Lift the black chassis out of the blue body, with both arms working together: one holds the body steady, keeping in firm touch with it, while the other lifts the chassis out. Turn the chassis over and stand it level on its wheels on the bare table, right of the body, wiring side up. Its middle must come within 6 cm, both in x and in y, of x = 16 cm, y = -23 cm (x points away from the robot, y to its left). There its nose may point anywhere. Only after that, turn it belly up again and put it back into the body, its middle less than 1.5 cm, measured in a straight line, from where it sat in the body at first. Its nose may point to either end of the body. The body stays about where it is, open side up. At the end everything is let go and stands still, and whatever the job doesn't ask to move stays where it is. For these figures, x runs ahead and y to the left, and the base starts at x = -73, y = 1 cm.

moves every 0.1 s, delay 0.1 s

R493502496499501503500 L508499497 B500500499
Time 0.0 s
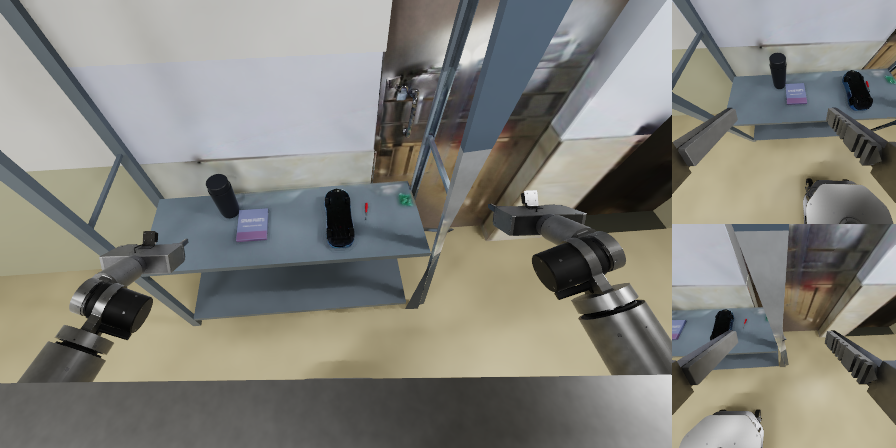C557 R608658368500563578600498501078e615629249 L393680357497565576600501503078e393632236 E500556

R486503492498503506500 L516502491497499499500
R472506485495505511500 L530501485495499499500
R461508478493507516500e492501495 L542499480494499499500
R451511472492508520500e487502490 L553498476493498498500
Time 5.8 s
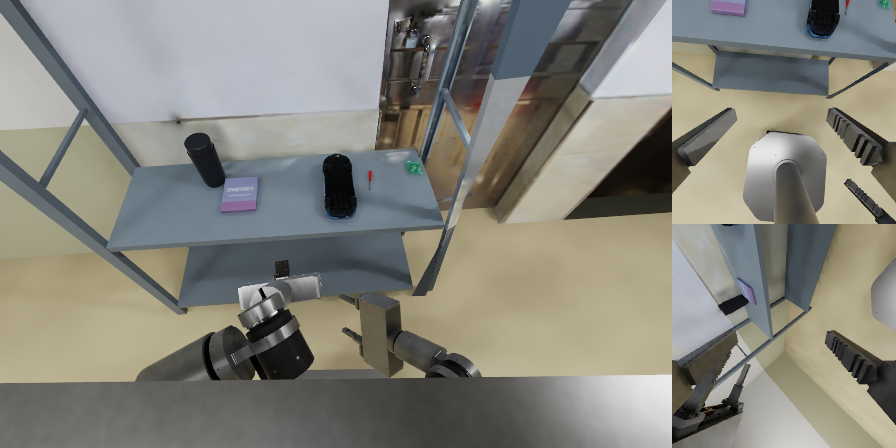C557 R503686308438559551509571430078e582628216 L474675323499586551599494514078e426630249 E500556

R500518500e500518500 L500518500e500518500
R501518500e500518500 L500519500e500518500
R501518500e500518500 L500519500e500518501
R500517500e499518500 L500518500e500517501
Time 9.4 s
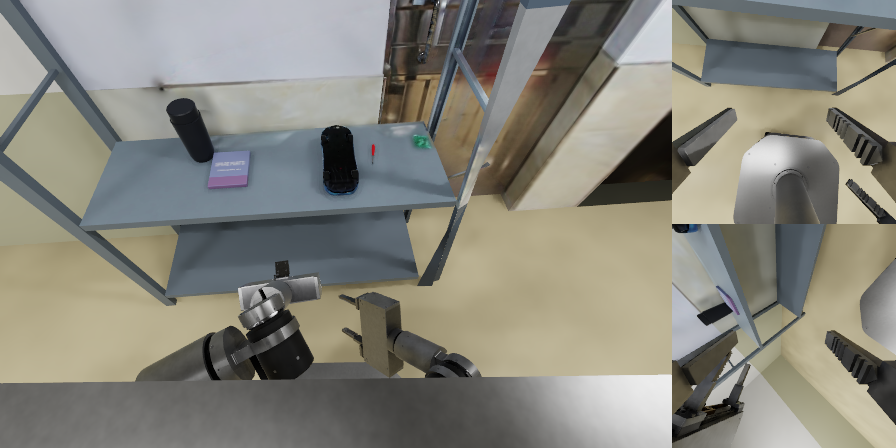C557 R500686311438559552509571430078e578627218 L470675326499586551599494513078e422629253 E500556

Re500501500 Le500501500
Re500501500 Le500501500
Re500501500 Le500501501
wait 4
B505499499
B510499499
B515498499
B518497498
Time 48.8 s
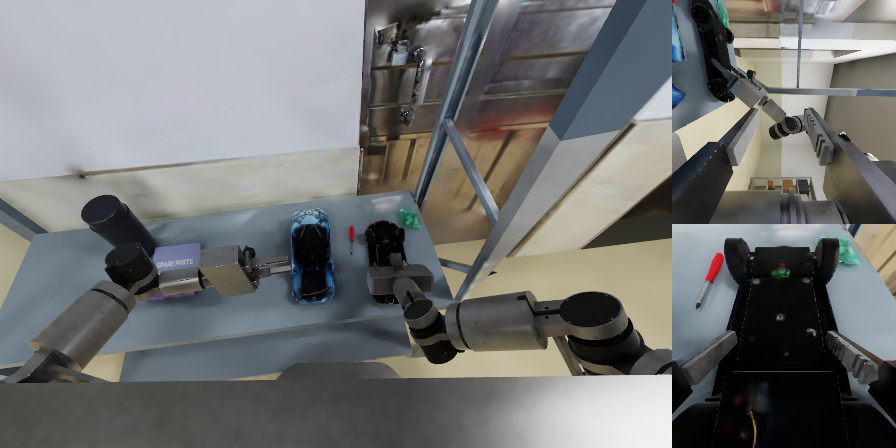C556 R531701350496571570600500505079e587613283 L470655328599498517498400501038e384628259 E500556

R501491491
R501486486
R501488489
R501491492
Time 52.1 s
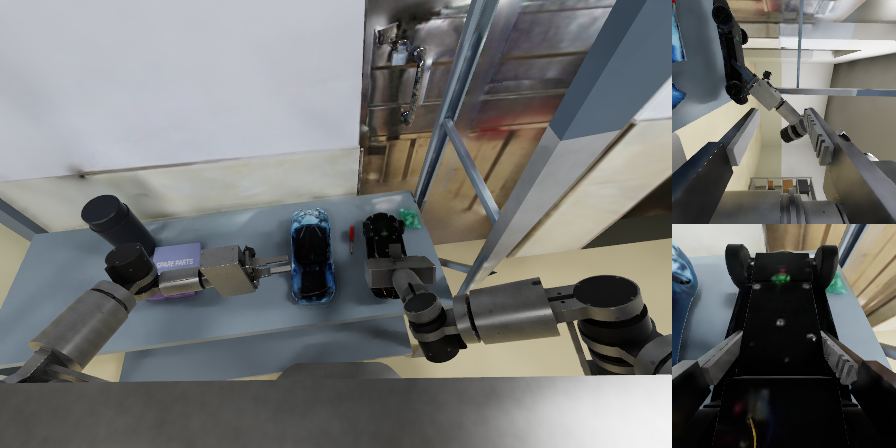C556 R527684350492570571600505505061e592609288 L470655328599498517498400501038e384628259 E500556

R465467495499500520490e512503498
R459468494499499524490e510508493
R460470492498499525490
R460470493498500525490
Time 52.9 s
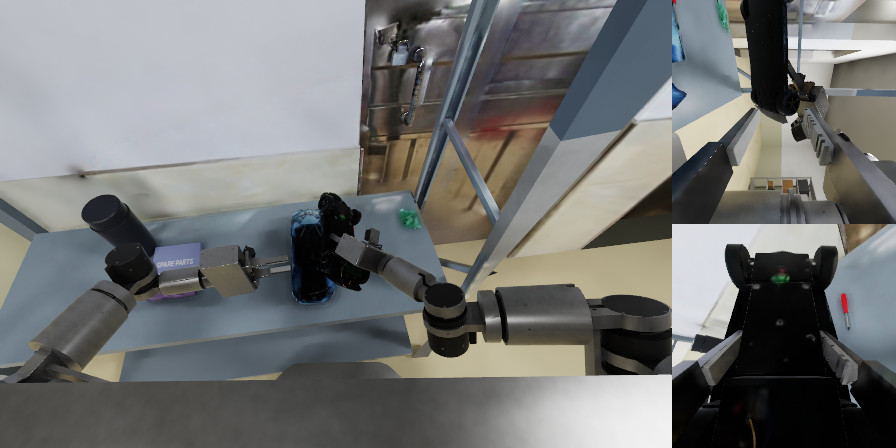C556 R496657346442546567564576503061e600616279 L470655328599498517498400501038e384628259 E500556

R480480502500500530490e490531450
R488489499500499517490
R485492495500498519490
R481482499499499529490
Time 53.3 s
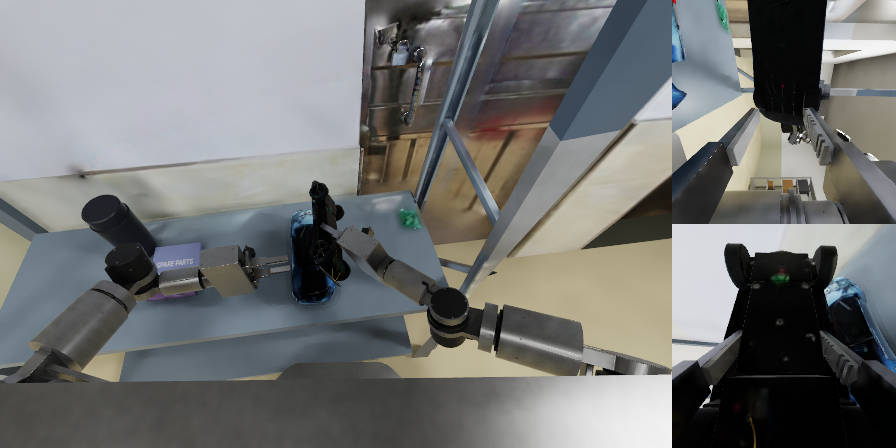C556 R490651347431525568534594501061e598623268 L470655328599498517498400501038e384628259 E500556

R476484498499498535490
R475483496500497534490e482481534
R476481493500495532490e478484525
R481484491501493522490e483489516
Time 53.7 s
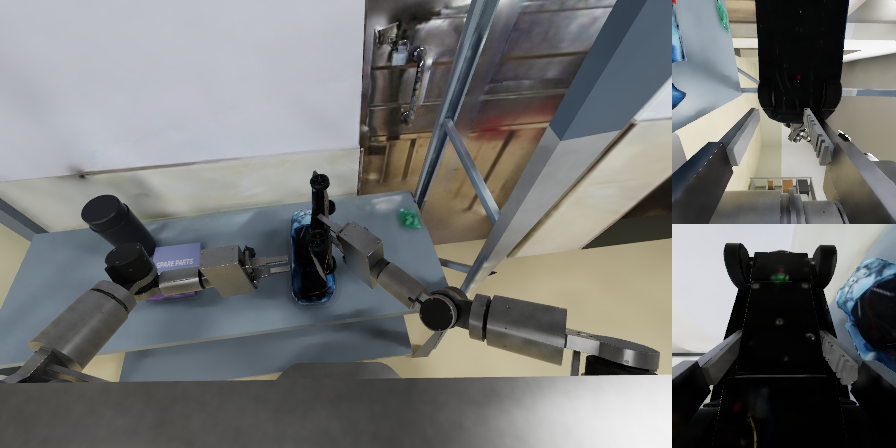C556 R485648348429506570505600497061e595621272 L470655328599498517498400501038e384628259 E500556

R488490493502494511490e491494508
R496498498
hold
hold
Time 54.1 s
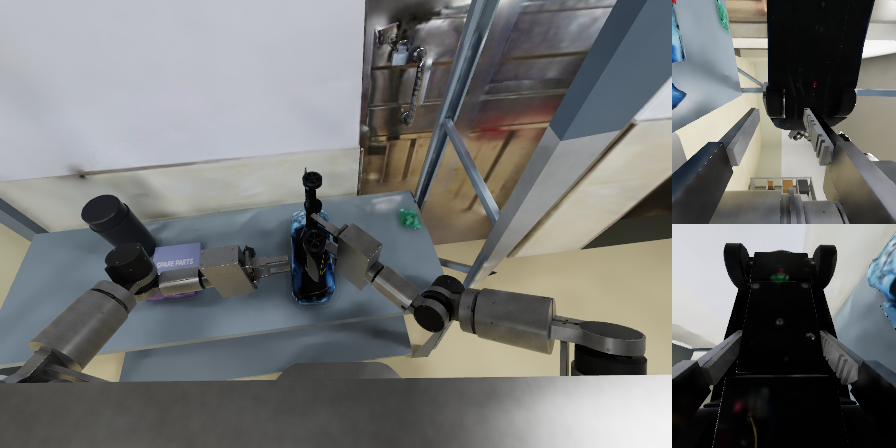C556 R482645346425498566496600499061e591619276 L470655328599498517498400501038e384628259 E500556

hold
L504502500500501501500
L507503500500502501500
L513504500500503502500
L519504501500504503500
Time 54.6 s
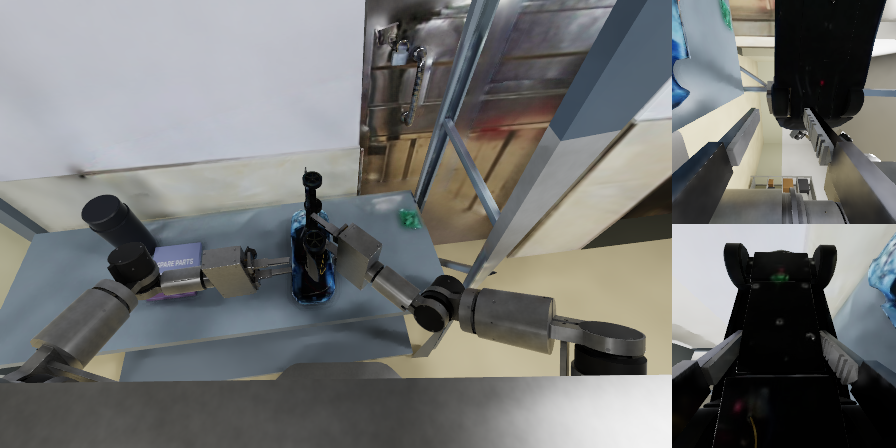C556 R482645346425498566496600499061e591619276 L472656327599501514500400501038e385628261 E500556

L515504501500503502500
L510503501500502501500
L505502501
hold
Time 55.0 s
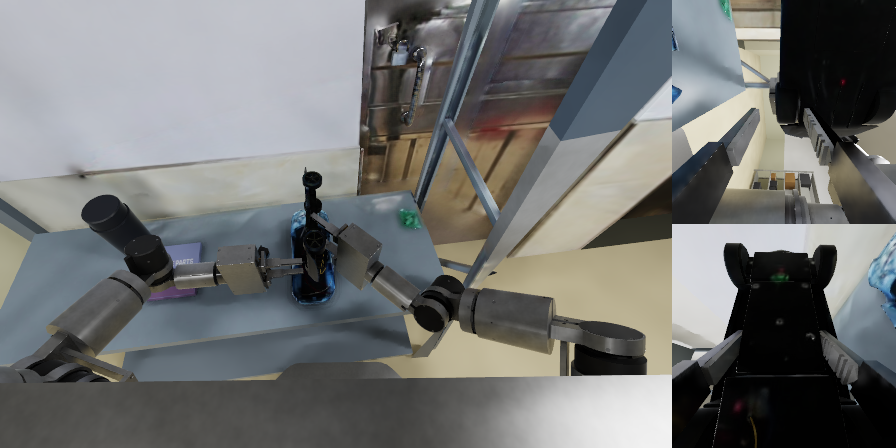C556 R482645346425498566496600499061e591619276 L477658328599503511503400502038e388627265 E500556

hold
hold
L501499500501500499500
L503498500
L505497501501500499500
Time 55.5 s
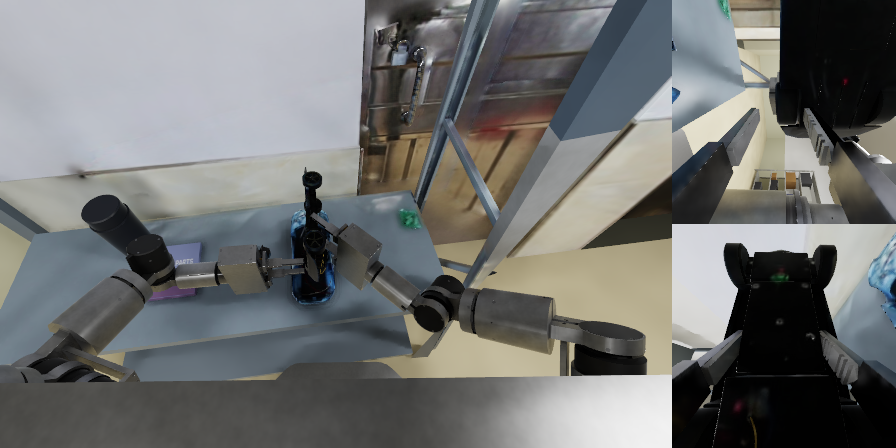C556 R482645346425498566496600499061e591619276 L477657327599502510502400501038e389626266 E500556

L506498501
L505499500
L504500501
L502501500
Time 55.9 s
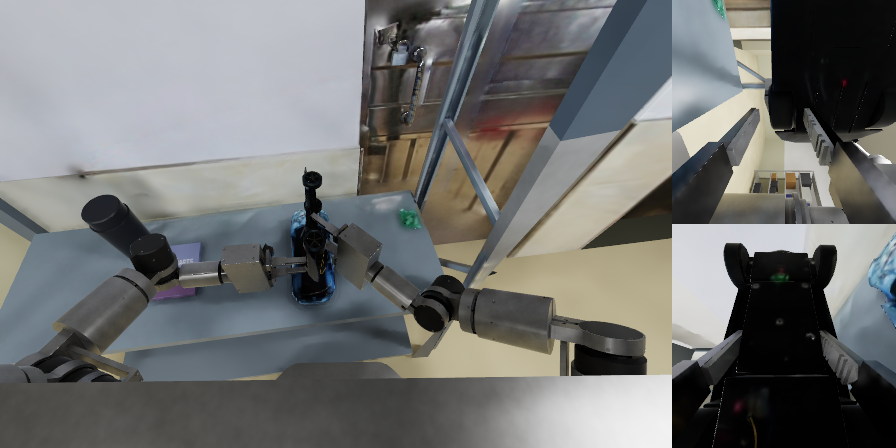C556 R482645346425498566496600499061e591619276 L480656328599501511501400500038e390626266 E500556

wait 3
L501500501
hold
L500500500500500500463
L500501500500500500463
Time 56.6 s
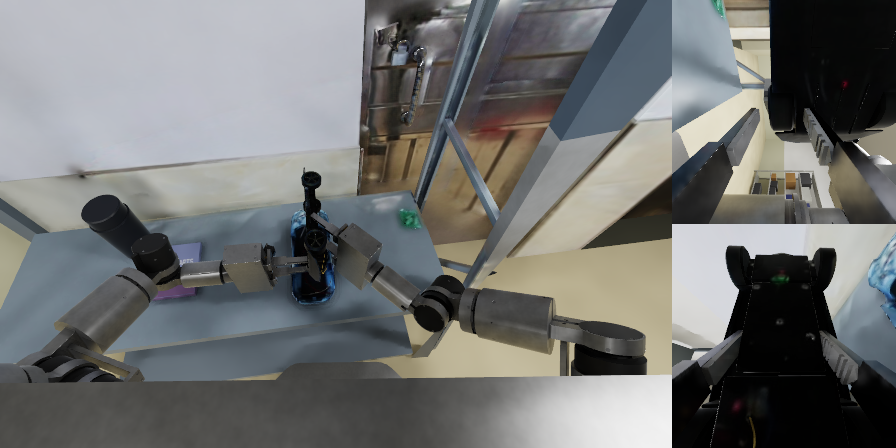C556 R482645347425498566496600499061e591619276 L480657328599501511501400500021e390626266 E500556

L501501500500500500481
L501500500500500499481
L500500500500500500480
hold
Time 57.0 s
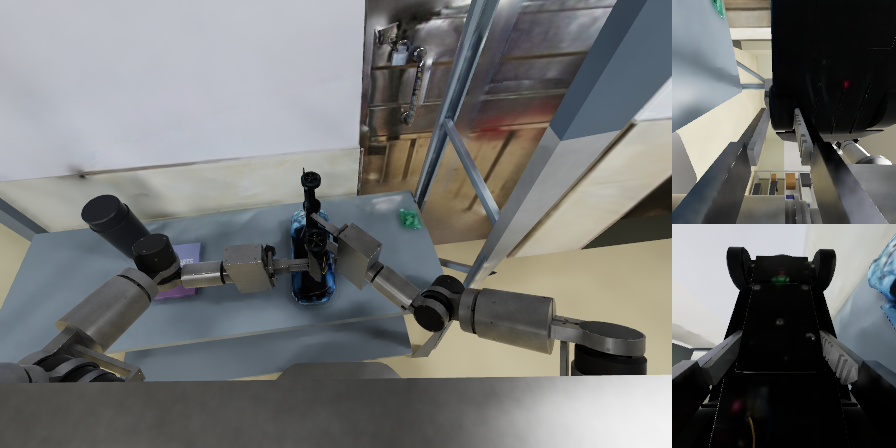C556 R482645347425498566496600499061e591619276 L480657328599501510501400501021e391626266 E500556

hold
hold
hold
R500500500500501500518
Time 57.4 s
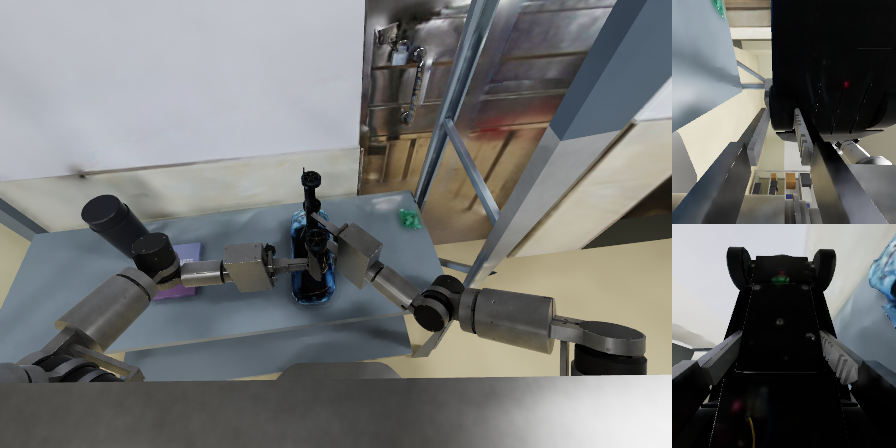C556 R482645347425498566496600499061e591619276 L480656328599501510501400500021e390626266 E500556

R500500500500501500518
R500501499500500500511
hold
hold
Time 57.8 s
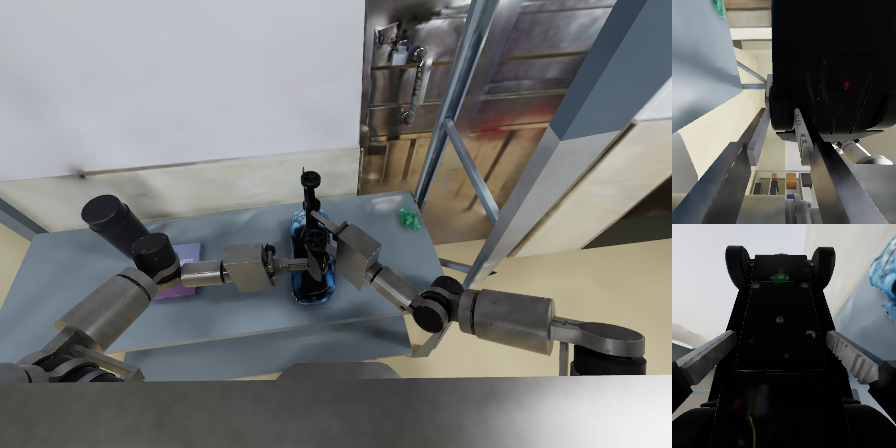C556 R482645346425498566496600499079e592619275 L480657328599501510501400500021e390626266 E500556

hold
R502500498
R504500497
R510502491
R516502486
R520507485500500496500
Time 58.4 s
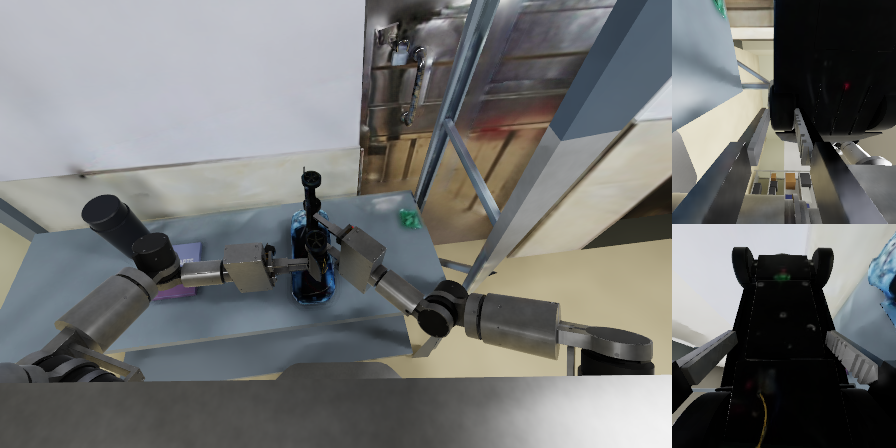C556 R486644342425497566496600500078e597621272 L480657328599501510501400501021e390626266 E500556

R523512486500500491500 L500501500501500501490
R525520488500500482500 L498503501500500507490
R527529492500500475500 L496504501499499512490e479504491
R521525495498501479500 L495506501501498517490e473503491
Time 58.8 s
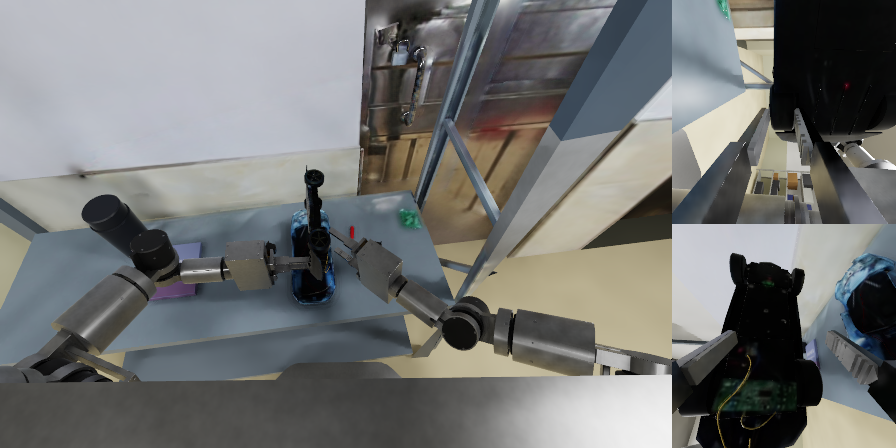C556 R497652338427515567523597503078e606625264 L480656329599510511510401501021e387627265 E500556

R515520495499500484500 L497504501501499511490
R516516496499501485500e507502492 L495506502501499512490
R513518495499500486500e515494514 L497503501500499510490
R519529493498500479500 L496504501502499512490
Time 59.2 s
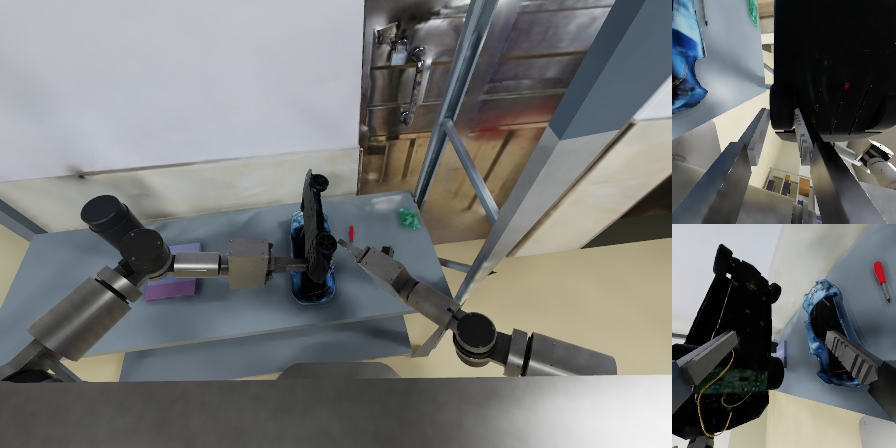C556 R503659336433531567545589504078e609627257 L478658329595528513528404501021e380627264 E500556

R525532495499500474500 L494505503500498519490
R519523497499501481500 L493506504501498522490
R513515499500501487500 L493506503502499522490
R505507499500500493500 L492506504502498522490
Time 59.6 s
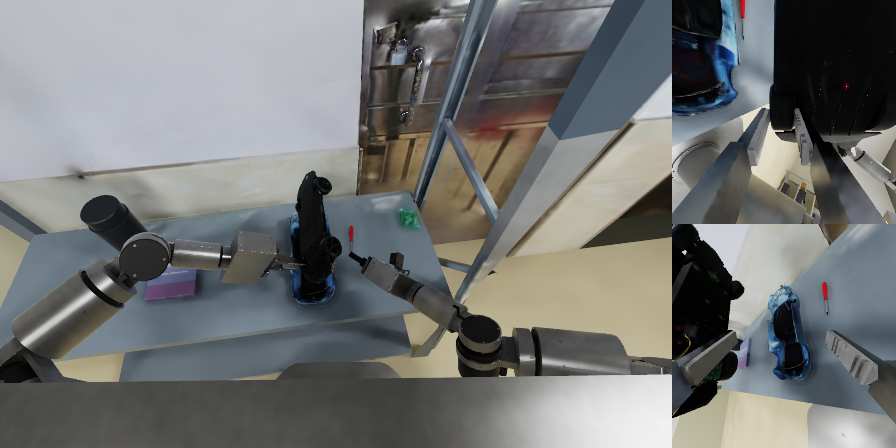C556 R511669335445550568570571504078e613624265 L476661329582555515555417505021e377624268 E500556

L493505504501498521490
L493504505501498521490
L493504504501498521490
L494503503501499521490
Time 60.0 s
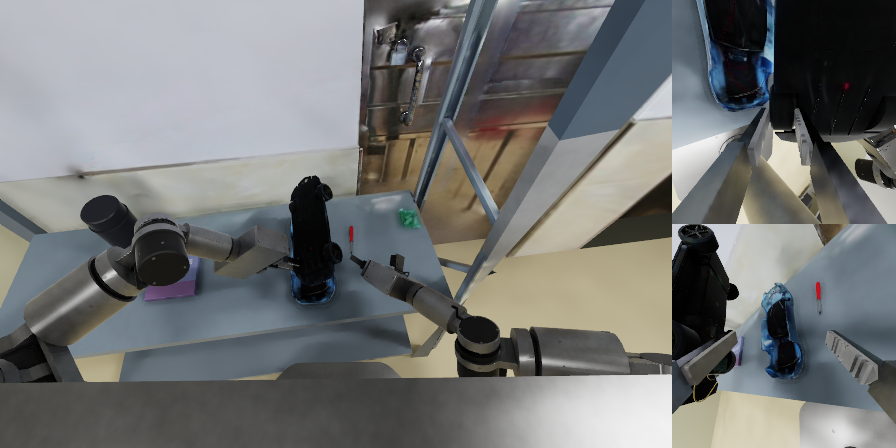C556 R511669335446551567571570504078e613623266 L472664331559579517579439508021e384621275 E500556

L494503503500498521490
L494503503500498521490e539492514
L493503504500498521490e542491511
L494503503500498521490
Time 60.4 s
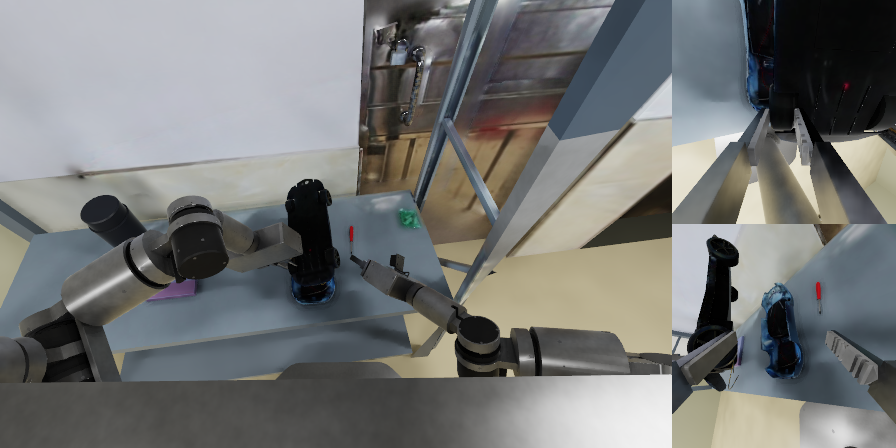C556 R511669335446551567571570504078e613623266 L469666332530594517594468510021e397616283 E500556

L495502504500498521490
L495506503500498517490
L496510502500498513490e527492500
L499514502501499508490e519500494
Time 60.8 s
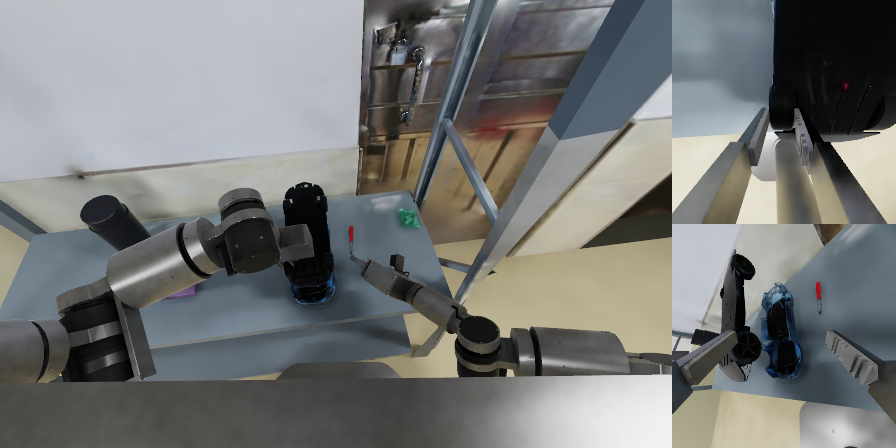C556 R511669335446551567571570504078e613623266 L466669333503599517599495513021e410611287 E500556

L500518501501500503490
L501514500
L501510500
L501505501
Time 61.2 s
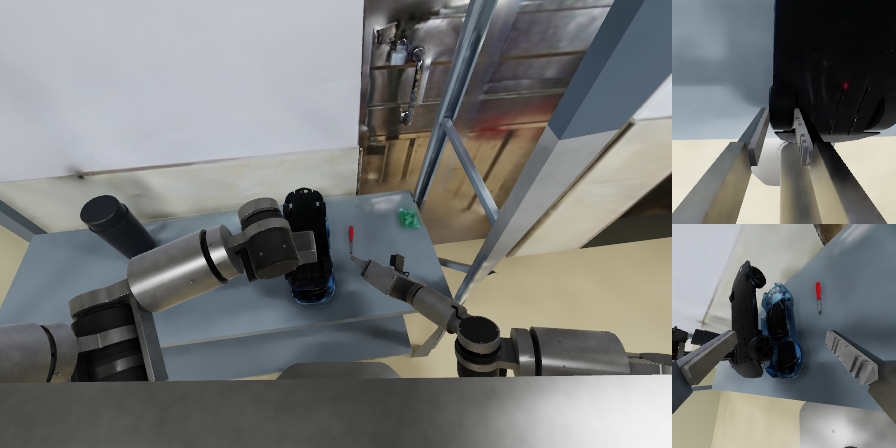C556 R511669335446551567571570504078e613623266 L467674334500598518599497513021e413611286 E500556

hold
hold
hold
L502503500499499500490
L502506499
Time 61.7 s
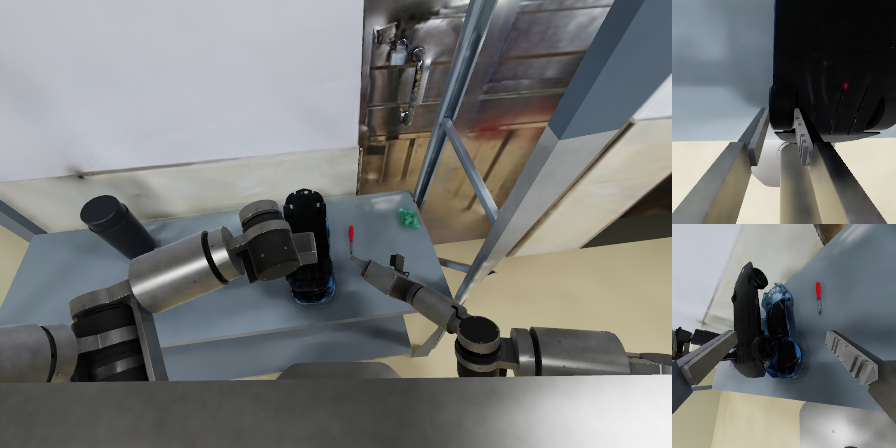C556 R511669335446551567571570504078e613623266 L466676334500599517599498513021e414611286 E500556

L502511498497499500490
L503515498495498499490
L503516499497499499490
L502517499498500500490
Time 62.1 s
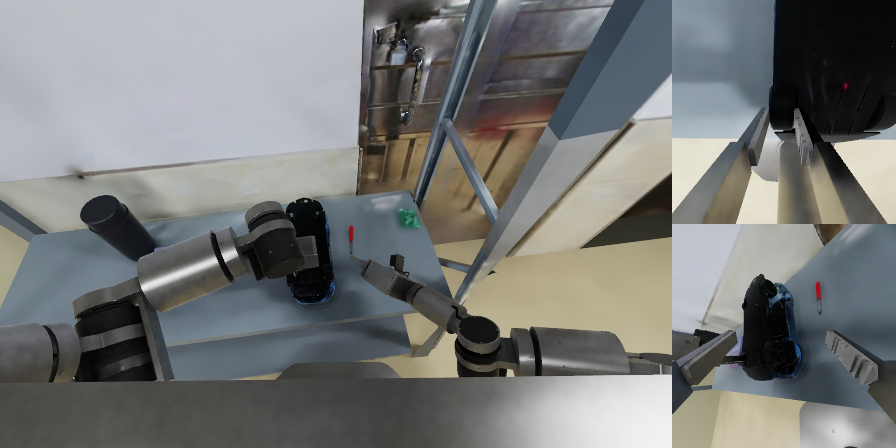C556 R511669335446551567571570504078e613623266 L467682333500599512599498515021e416611286 E500556

L501513499
L500508500e504503495
L500504501e503504495
hold
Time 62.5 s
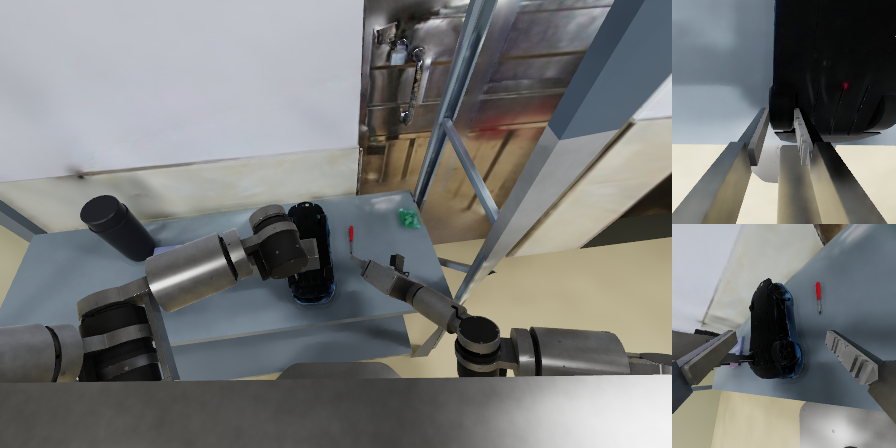C556 R511669335446551567571570504078e613623266 L467685333500599511599498515021e417610285 E500556

hold
hold
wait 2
L501503500
L502506500501500500490
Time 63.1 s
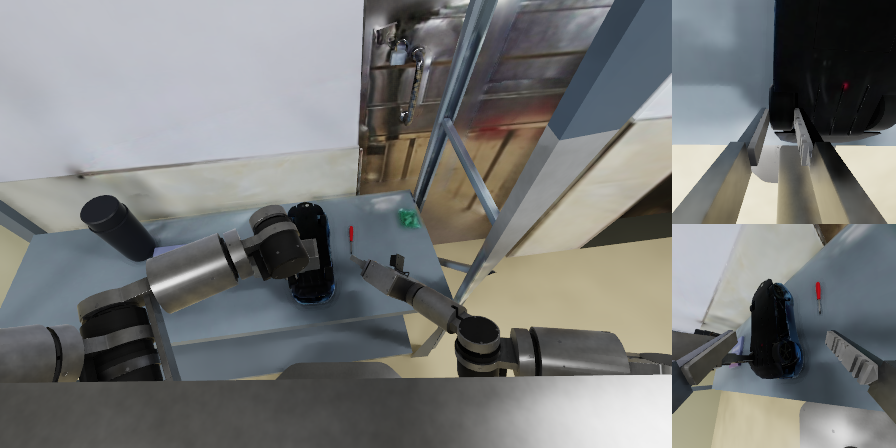C556 R511669335446551567571570504078e613623266 L468685333500599511599498515021e417611285 E500556

L502509500
L502512499501500500490
L501512499
L500511500
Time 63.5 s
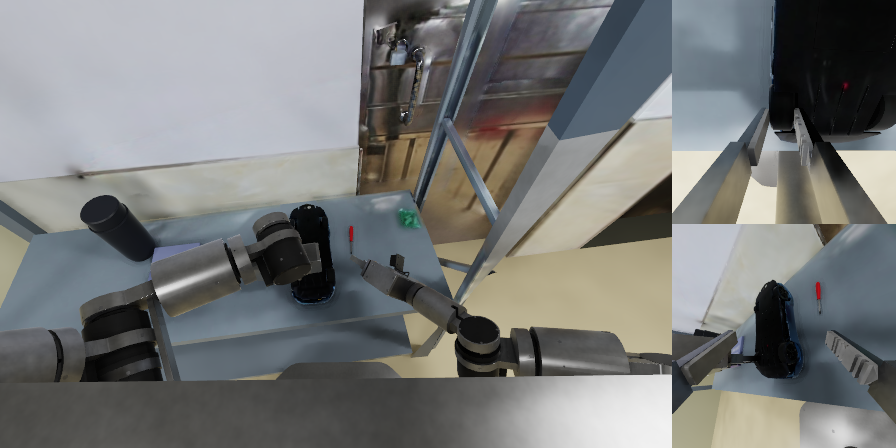C556 R511669335446551567571570504078e613623266 L468690333500599513599498515021e418611284 E500556

L500508500
L500505500
L500503500
hold
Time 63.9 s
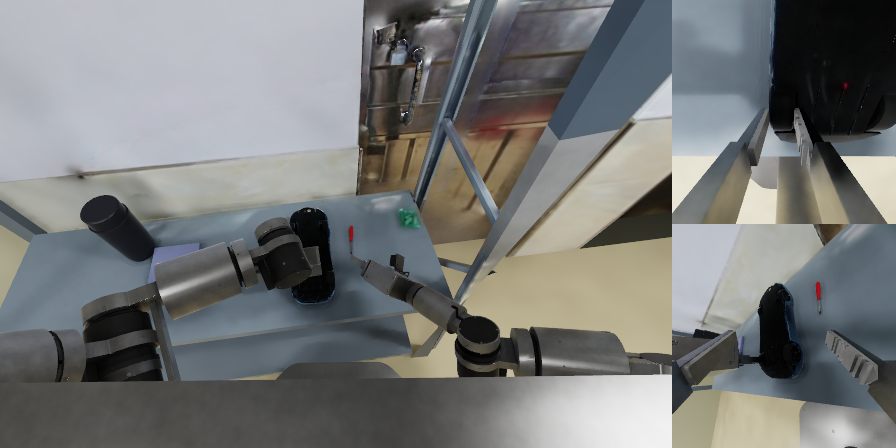C556 R511669335446551567571570504078e613623266 L468692333500599513599498515021e418611284 E500556

hold
hold
L500500500500500500517
L500500500500499500517
L500500500500500500509
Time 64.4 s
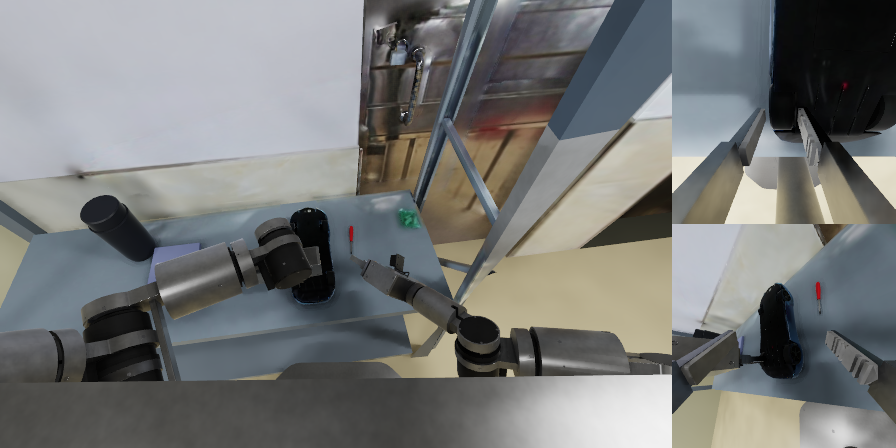C556 R511669335446551567571570504078e613623266 L468692333500599513599498515038e419611283 E500556

hold
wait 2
L500499500
L500498500
L499491499
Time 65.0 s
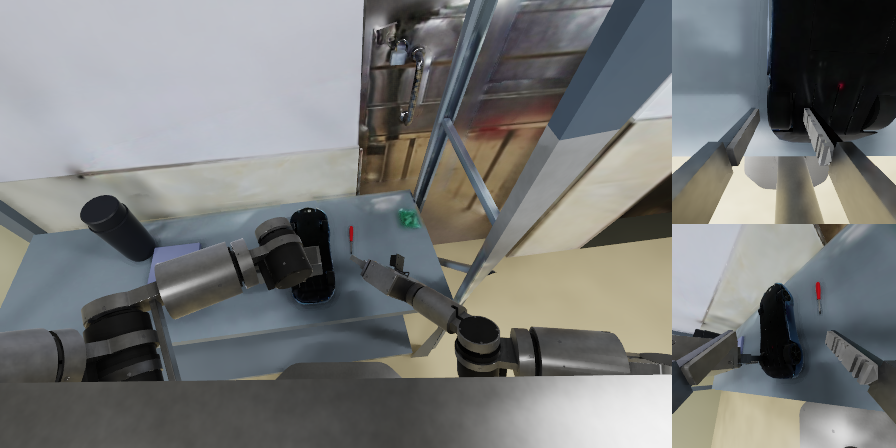C556 R511669335446551567571570504078e613623266 L469692333500599513599498515038e418612283 E500556

L498483498
L495476491500500500540
L489473485500499500540
L485472480500500500520
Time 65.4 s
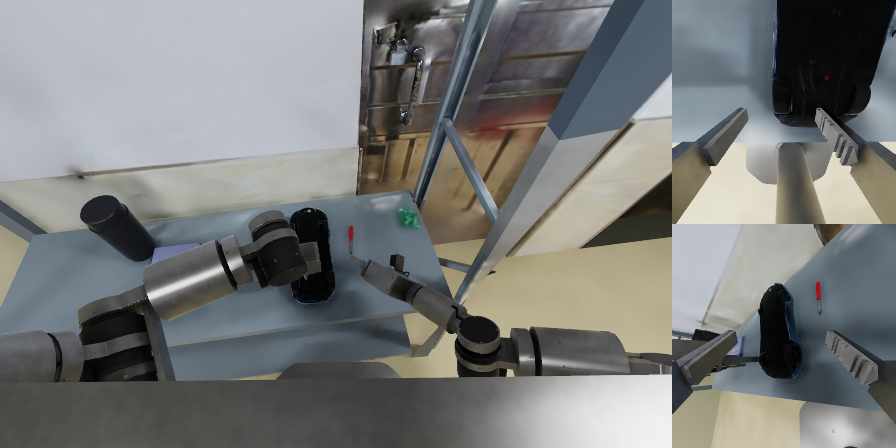C556 R511669335446551567571570504078e613623266 L467681330501599513599497515079e415614282 E500556

L483474476
L488480482
L491487488e497508491
L496494494e501505494
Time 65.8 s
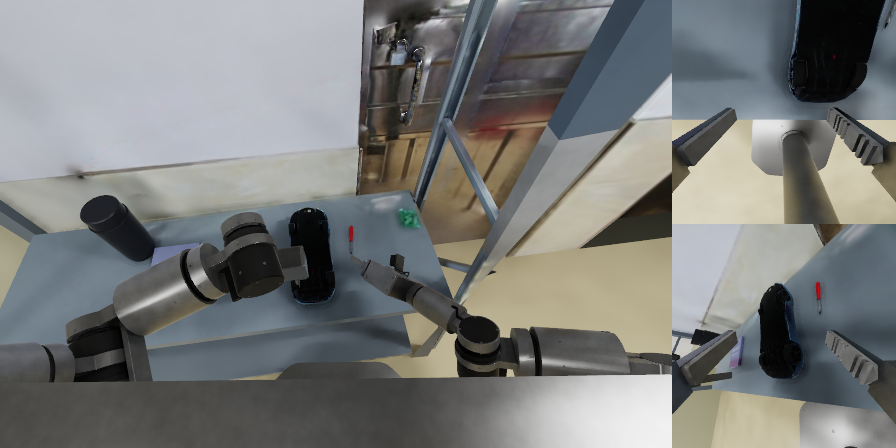C556 R511669335446551567571570504078e613623266 L461672322500599513599498515079e410618279 E500556

hold
hold
hold
hold
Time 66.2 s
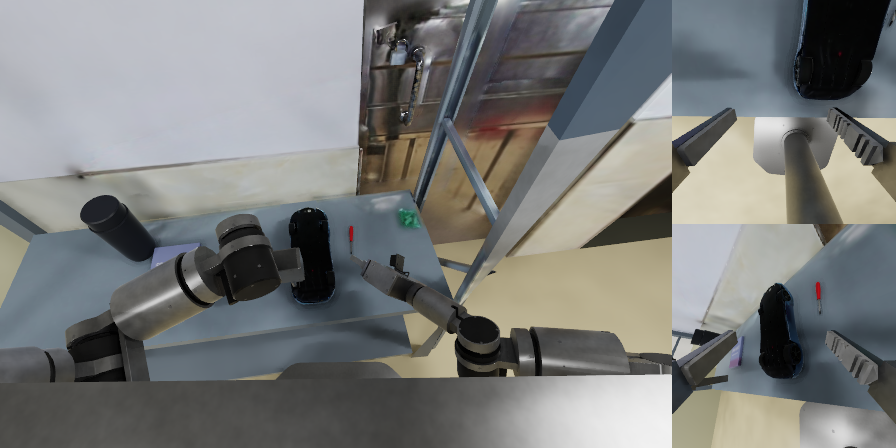C556 R511669335446551567571570504078e613623266 L461672321500599513599498515079e410619278 E500556

hold
hold
hold
hold
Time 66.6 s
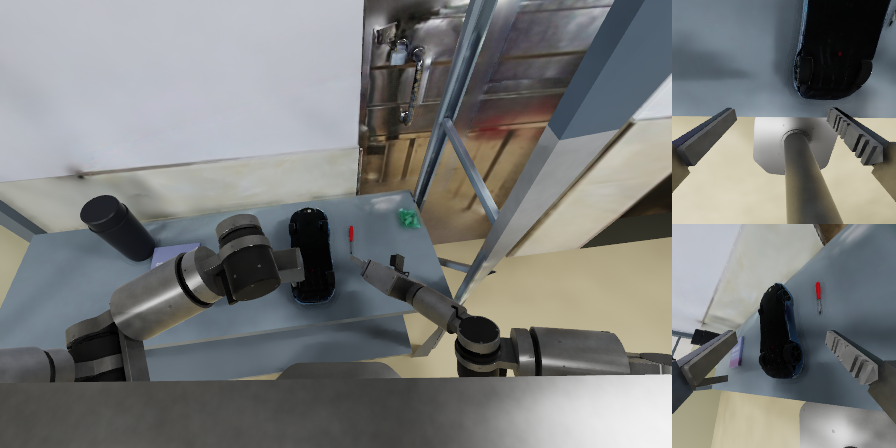C556 R511669335446551567571570504078e613623266 L461672321500599513599498515079e410619278 E500556

hold
hold
hold
hold
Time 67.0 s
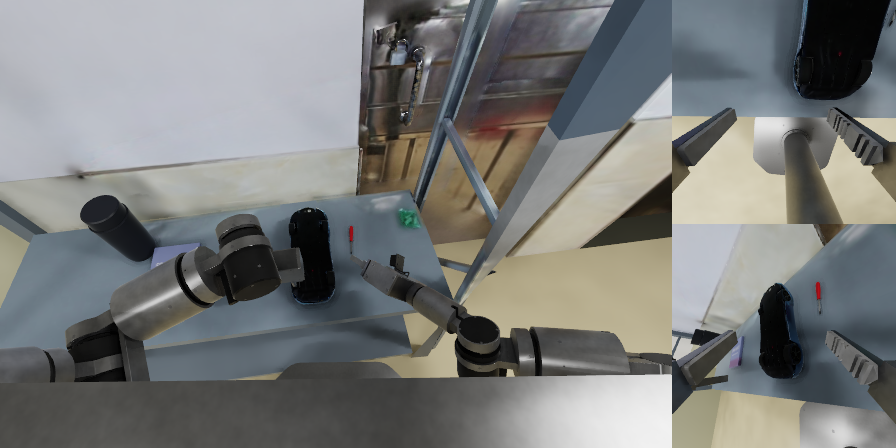C556 R511669335446551567571570504078e613623266 L461672321500599513599498515079e410619278 E500556

hold
hold
hold
hold
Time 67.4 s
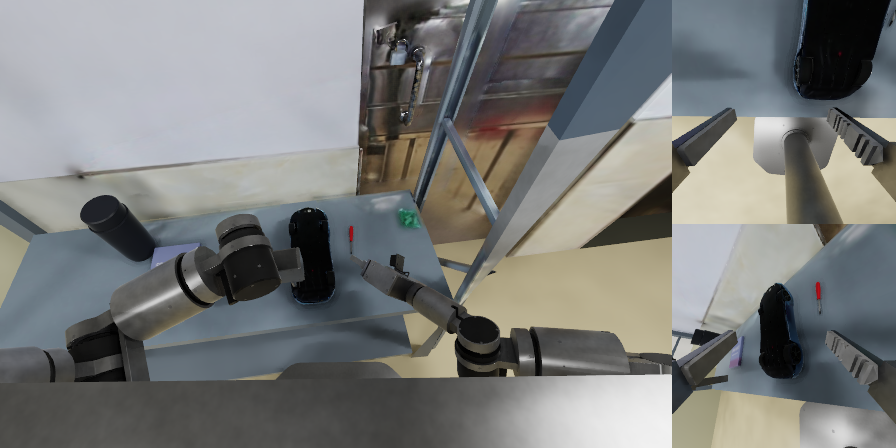C556 R511669335446551567571570504078e613623266 L461672321500599513599498515079e410619278 E500556

done
